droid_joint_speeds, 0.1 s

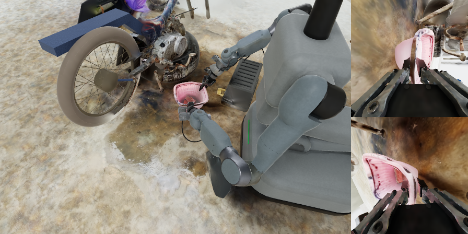R joints -90 31 18 99 131 -12 23, 337 -347 118, 46 28 -84, -73 -43 -54, 20. L joints 42 -68 34 -82 -110 15 -16, 402 -170 149, 30 -77 -57, 14 -56 82, 15. Camera 304 670 1151, 12 -58 -80, -98 -21 0

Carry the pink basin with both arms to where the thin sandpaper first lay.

[0.44, 0.24, -0.23, 0.05, -0.09, 0.10, 0.40, 1.00, -0.05, 0.17, -0.10, 0.02, -0.09, 0.10, 0.06, 1.00]
